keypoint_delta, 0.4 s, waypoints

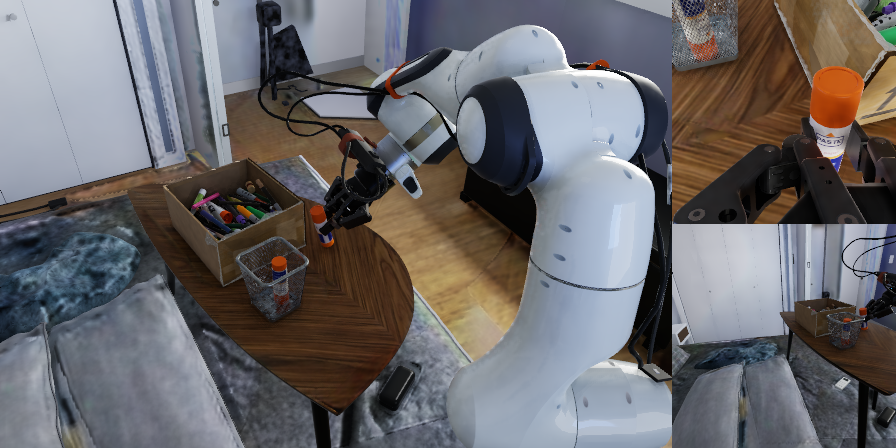R -20 682 857, -73 62 -29, -38 -2 92, 26. Camera 739, 0 62 78, 100 -1 0

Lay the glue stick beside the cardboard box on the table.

R493453389592574550608576499
